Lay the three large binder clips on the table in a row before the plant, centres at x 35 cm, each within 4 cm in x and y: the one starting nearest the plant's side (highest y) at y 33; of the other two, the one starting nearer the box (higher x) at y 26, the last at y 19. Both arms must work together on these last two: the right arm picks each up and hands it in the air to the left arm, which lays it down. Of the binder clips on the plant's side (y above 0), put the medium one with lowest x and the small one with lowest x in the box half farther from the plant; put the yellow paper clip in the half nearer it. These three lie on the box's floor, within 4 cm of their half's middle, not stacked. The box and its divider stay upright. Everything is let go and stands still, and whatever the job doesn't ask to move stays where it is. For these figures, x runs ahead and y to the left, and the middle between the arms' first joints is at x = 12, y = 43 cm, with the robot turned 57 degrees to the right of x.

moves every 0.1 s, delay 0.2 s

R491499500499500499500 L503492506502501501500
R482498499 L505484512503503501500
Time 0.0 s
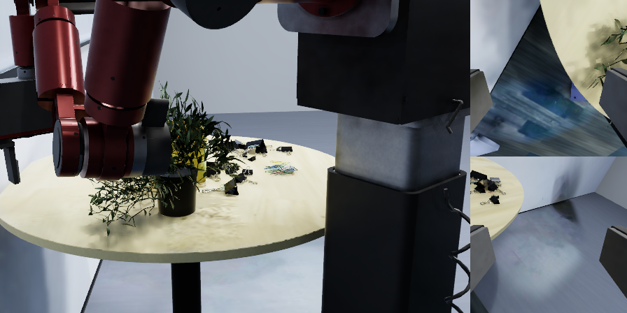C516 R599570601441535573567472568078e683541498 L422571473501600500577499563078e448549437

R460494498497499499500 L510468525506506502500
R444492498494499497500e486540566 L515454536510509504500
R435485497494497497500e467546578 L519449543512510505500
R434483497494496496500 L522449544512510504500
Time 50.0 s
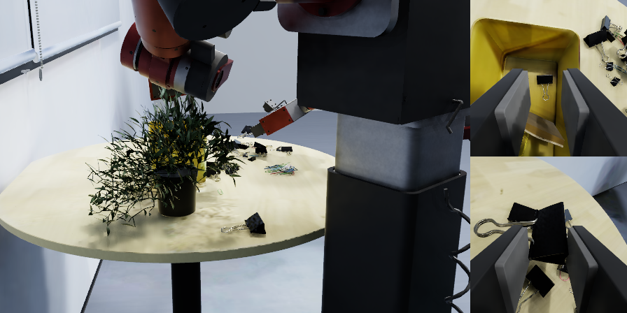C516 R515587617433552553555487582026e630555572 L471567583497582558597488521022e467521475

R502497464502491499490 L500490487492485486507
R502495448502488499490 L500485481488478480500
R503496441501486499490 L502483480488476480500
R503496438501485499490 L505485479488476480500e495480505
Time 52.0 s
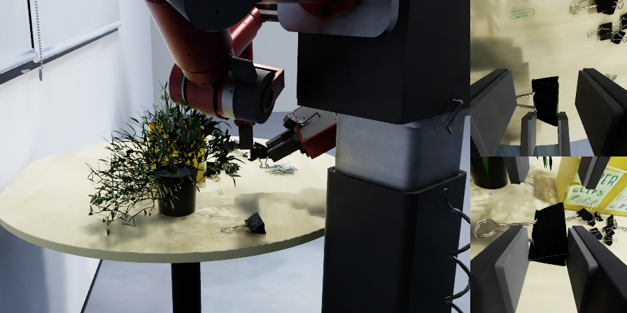C516 R518581544415553508495477597026e640560563 L506576543505598517499483598042e486533472

L501505501
L502510501501501499500
L502516501501502499500
L502522502501502498500
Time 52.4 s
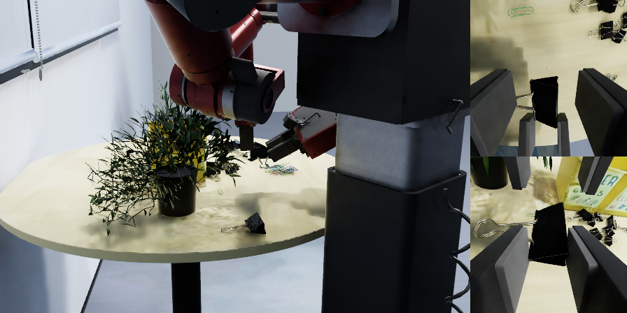C516 R518581544415553508495477597026e640560563 L507577544506598518499482598042e486534471

L501516501
L500508499
L500503500500500500472
L499501500500500501472
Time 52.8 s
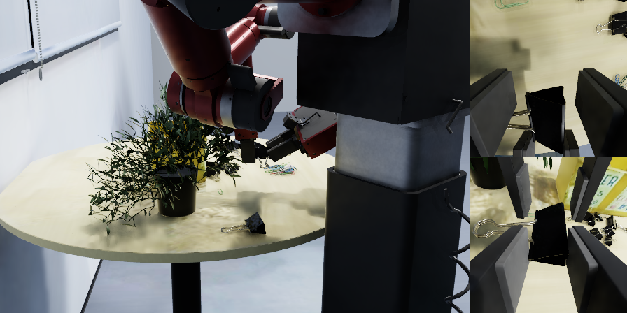C516 R518581544415553508495477597026e639560563 L508583544508598519501481598042e485536469

L499501500500500501487
L500501500500500500488
L500500500500500500488
L499500500500500500488
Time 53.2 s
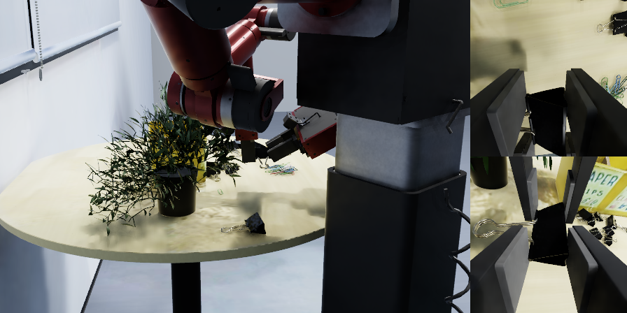C516 R518581544415553508495477597026e640560563 L508584544508598519501481598027e485537469

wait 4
R500500500500500500514
R500500500500500500511
hold
hold
hold
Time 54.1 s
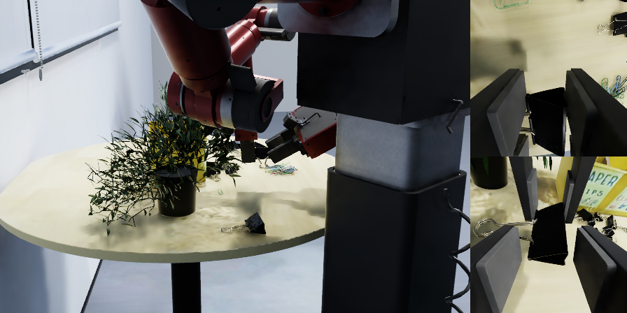C516 R518581544415553508495477597038e640560563 L508584544508598519501481598027e485537469

hold
R510498499
R519496499
R514498514497507497491
R506499528495513494491
R484498543492520492500
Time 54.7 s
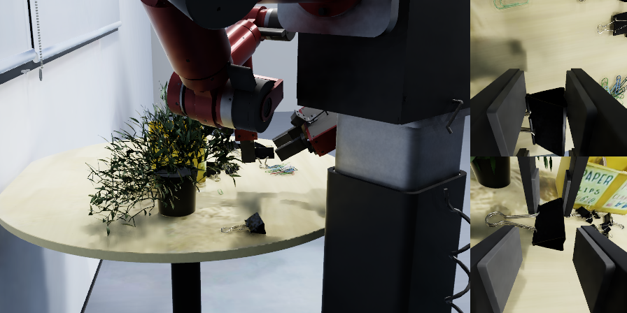C516 R522580544415552508495477597037e643560563 L508584544508598519501481598026e485537469

R467499555490526491500
R464498558490526492500
R469501559490526492500
R476506561490527492500e448483495 L500500500500506500490
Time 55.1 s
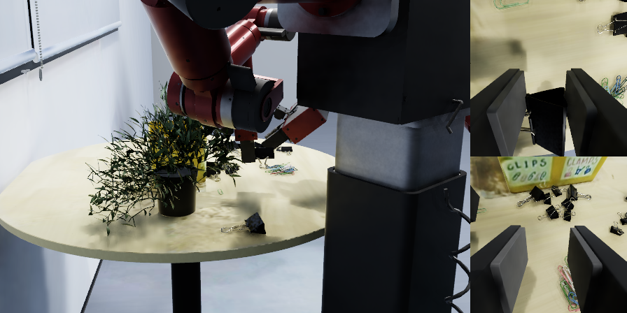C516 R516582566431567527527489596029e627559562 L508584544508598519501481598026e485537469

R481510562490528493500e452480496 L500500500500511501490
R487514559490527494500 L500500500499523502490
R491515560491526495500 L501500500499534502490
R494510544493519497500 L498501499499537502490
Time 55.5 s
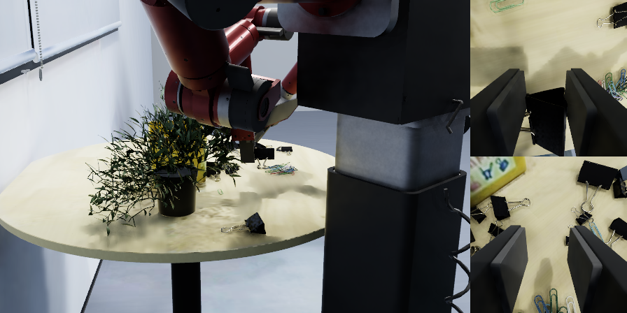C516 R508587593454579540563497578029e606551562 L508584544510598517516481597026e484535470

R496504527496511498500 L496503497498538502490
R498501513498505499500 L495505493499539502490
R499499503 L495508490499539503490
L493512487499538503490
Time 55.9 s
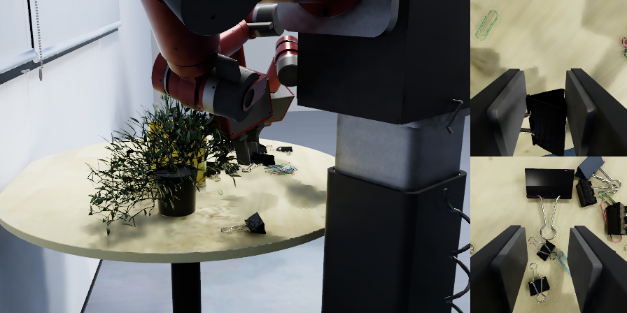C516 R506591609468585542580500561029e595542565 L508586542515599508567484572026e479530473

L493513485499539502490
L493518486498532502490e503506497
L494521488499525502490e508509496
L501521492499513500490
